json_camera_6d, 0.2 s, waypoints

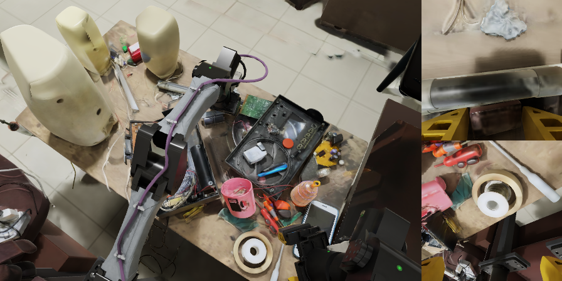R 157 233 542, -33 24 91, 20 96 -18, 72. L 47 -108 871, 20 16 97, 92 31 -24, 39. Camera 757, 0 -43 -90
{"right": {"position": [0.157, 0.233, 0.542], "rotation": [0.922, -0.127, 0.365, 0.203, 0.963, -0.177], "gripper": 0.072}, "left": {"position": [0.047, -0.108, 0.871], "rotation": [0.334, -0.939, 0.088, 0.922, 0.305, -0.239], "gripper": 0.039}}

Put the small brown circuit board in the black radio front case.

{"right": {"position": [0.157, 0.233, 0.541], "rotation": [0.922, -0.128, 0.366, 0.204, 0.963, -0.178], "gripper": 0.072}, "left": {"position": [0.048, -0.125, 0.844], "rotation": [0.325, -0.945, 0.032, 0.919, 0.308, -0.248], "gripper": 0.029}}
